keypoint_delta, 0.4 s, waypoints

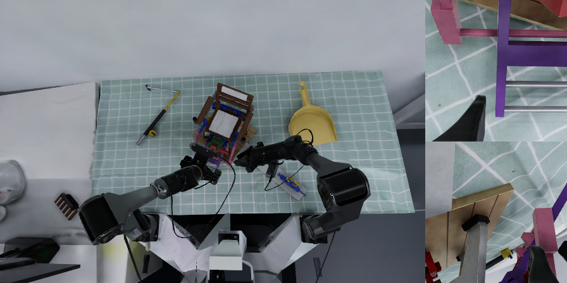R 37 970 230, -78 62 -1, -37 -48 -80, 26. L -93 975 205, 16 93 33, 90 0 -43, 92. Camera 1062, -6 95 30, 100 6 0

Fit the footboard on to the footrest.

R509473490499497514519524488 L415471522467505538460509439
